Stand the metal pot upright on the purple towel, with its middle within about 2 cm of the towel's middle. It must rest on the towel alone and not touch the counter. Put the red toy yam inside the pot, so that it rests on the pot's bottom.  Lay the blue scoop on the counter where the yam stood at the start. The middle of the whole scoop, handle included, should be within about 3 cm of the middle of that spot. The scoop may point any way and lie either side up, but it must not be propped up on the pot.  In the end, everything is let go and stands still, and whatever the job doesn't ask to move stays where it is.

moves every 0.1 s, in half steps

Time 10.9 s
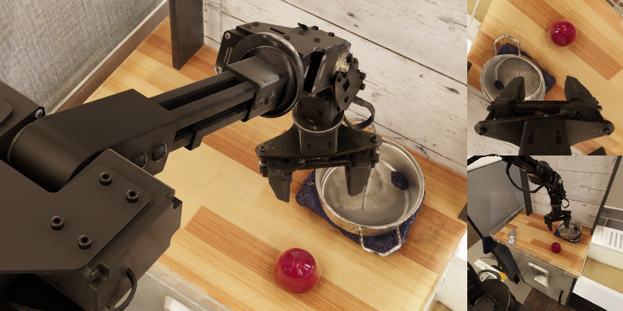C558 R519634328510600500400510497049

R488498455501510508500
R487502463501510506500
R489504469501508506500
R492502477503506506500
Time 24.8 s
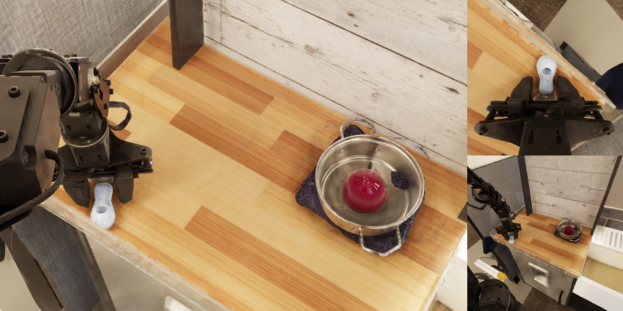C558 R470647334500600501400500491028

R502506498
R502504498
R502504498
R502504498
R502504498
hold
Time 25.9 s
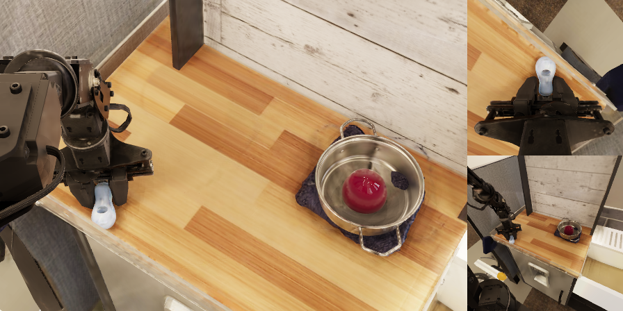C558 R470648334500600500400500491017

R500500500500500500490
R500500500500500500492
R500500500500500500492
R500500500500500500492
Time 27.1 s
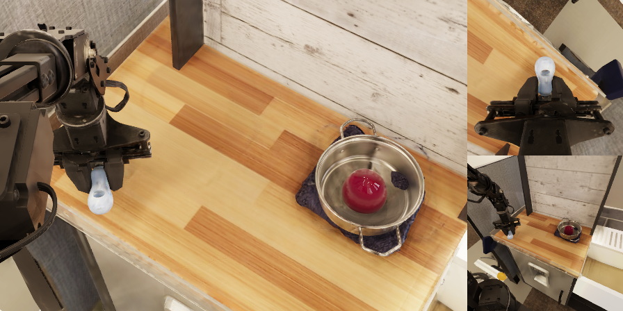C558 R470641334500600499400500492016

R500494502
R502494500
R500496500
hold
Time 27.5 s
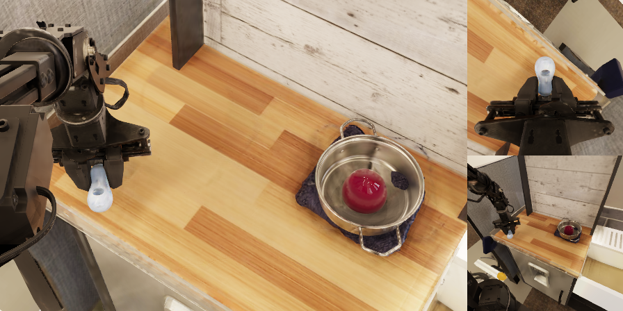C558 R470640334500600499400500492016

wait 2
R527502488502504500490
R556504475502506500490
R572504469500508500490
R571506467500510500490
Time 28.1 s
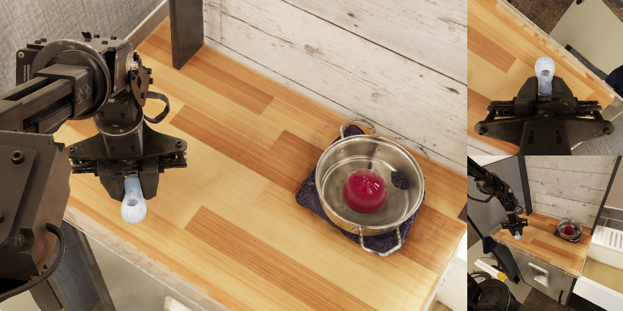C558 R480640330500600499400500495016

R569506468500510500490
R569508466500510500490
R569508466500510500490
R571508465500510500490
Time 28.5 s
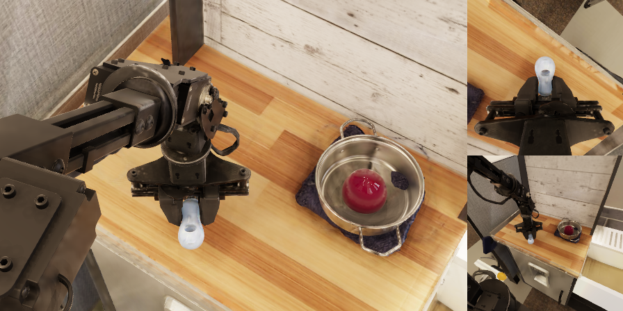C558 R493640324499600499400499500016

R569506468500510500490
R569508466500510500490
R565510468500510500490
R558510473500510500490
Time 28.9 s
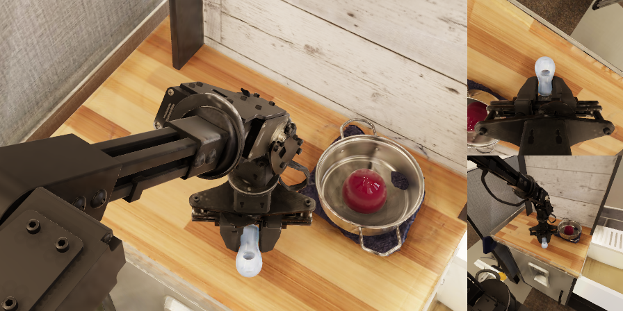C558 R505641318499600500400499506016

R542510478498506500490
R533518485
R525524488498502500490
R519526488
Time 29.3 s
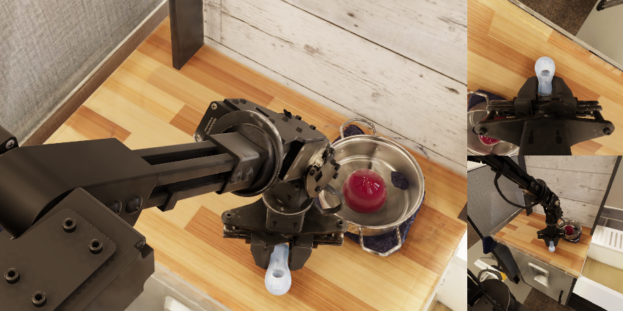C558 R511643315499600500400499509016

R515524493
R515520493500500500490
R513518493
R513518493
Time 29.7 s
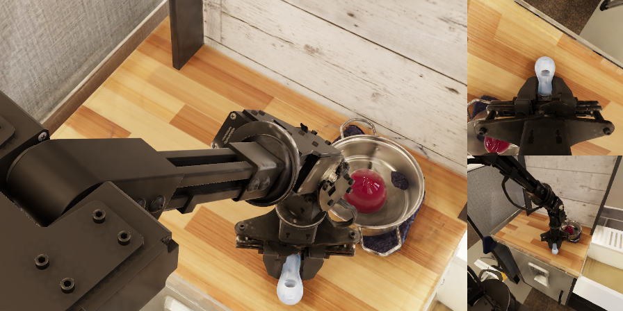C558 R513645314499600500400499509016

R512518495498502500490
R510518495
R506512497
R504510496
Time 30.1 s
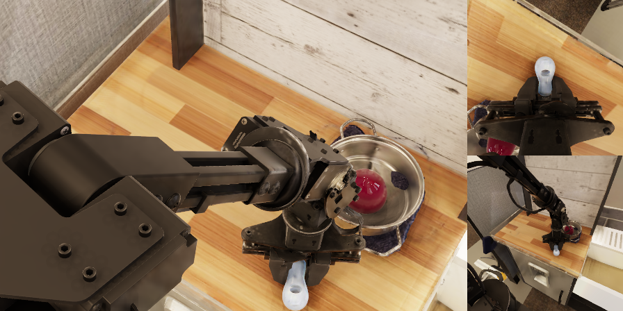C558 R514647314499600499401499510016

R502506498
R502506498
R502506498
R502508498
R502506498
hold
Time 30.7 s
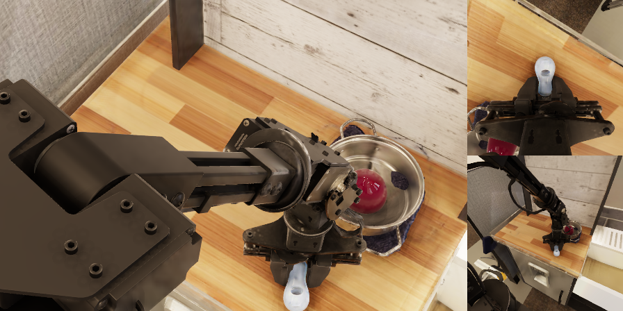C558 R515647313499600499401499511016

hold
hold
R500500500500500500521
R500500500500500502521
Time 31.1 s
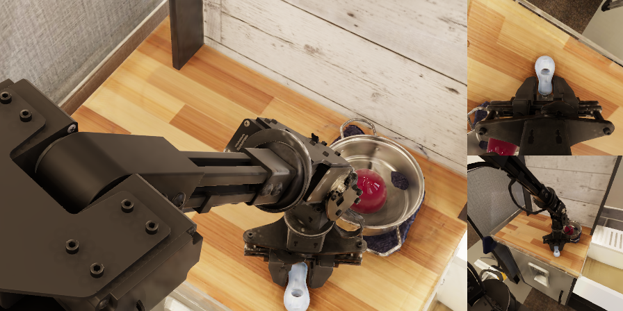C558 R515647313499600499401499510027

R500500500500500502516
hold
hold
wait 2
R496470502
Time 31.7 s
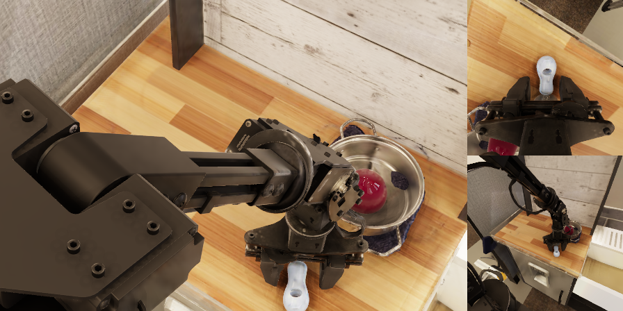C558 R515647313498600498401498510036

R494440503498502500500
R481410512
R472394525
R451398539504498496500
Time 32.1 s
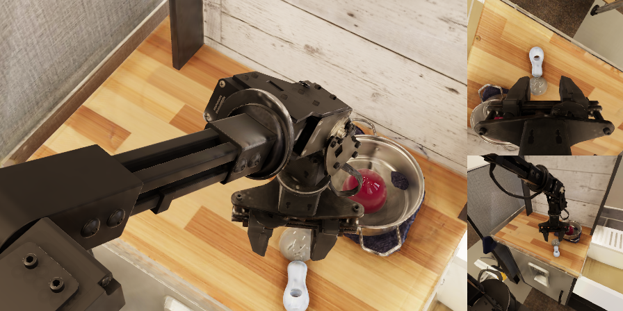C558 R511632315496600497401497511036

R438406548504498496500
R457442534504496496500
R483476514504496496500
R496494500
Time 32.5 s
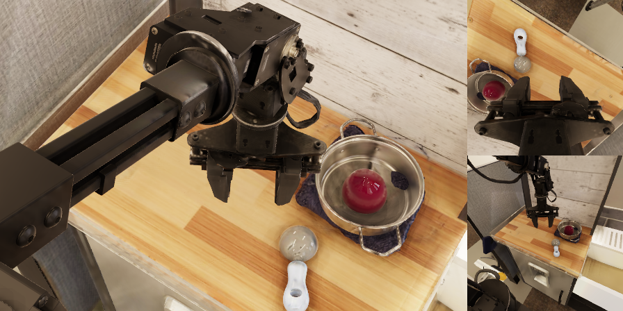C558 R504623321498600498400498509036

R498494498
R500494498
R500494496
R498496498
hold
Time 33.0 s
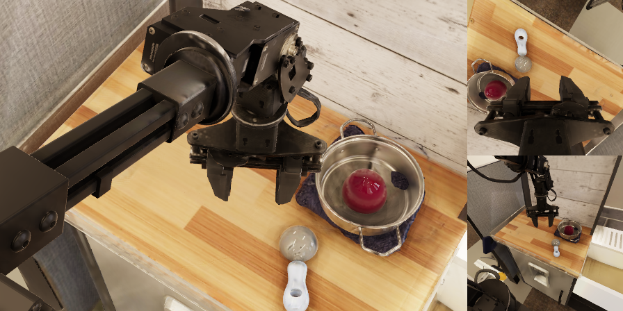C558 R504623321499600498400499509036

hold
hold
hold
hold
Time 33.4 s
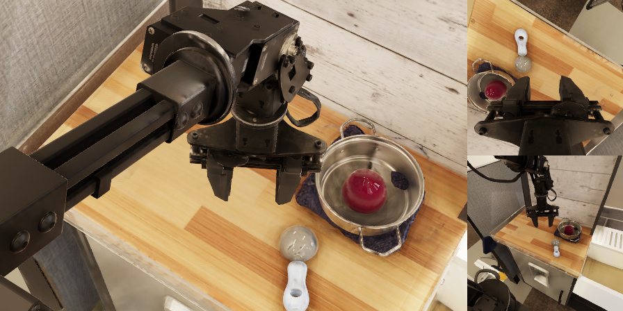C558 R504622321499600498400499510036

hold
hold
hold
hold
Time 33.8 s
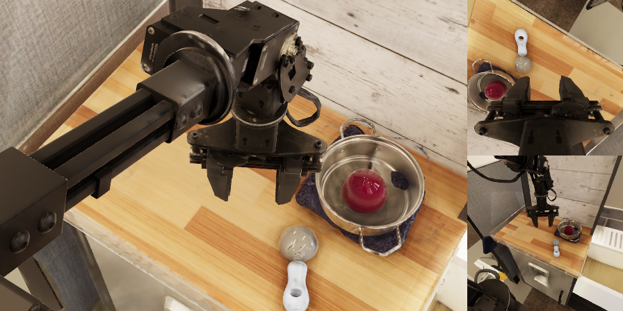C558 R504622321499600498400499510036

hold
hold
hold
hold
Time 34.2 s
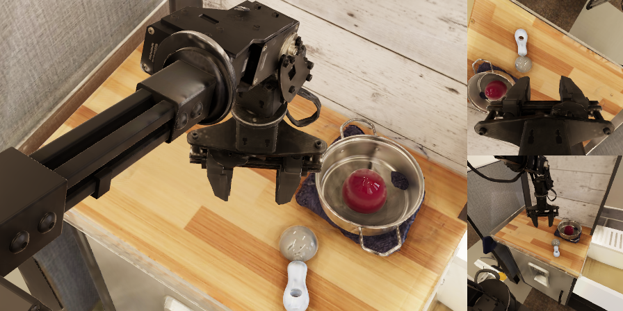C558 R504622321499600498400499510036

done
